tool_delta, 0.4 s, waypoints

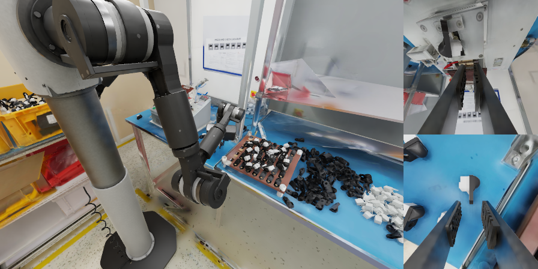R 105 571 747, 7 92 38, 99 -1 -16, 26. L -207 364 1016, 50 75 44, -65 -1 76, 10. Camera 629, 0 57 82, 100 0 0

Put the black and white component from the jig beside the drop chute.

R500500500500500500501 L514485503508501527524
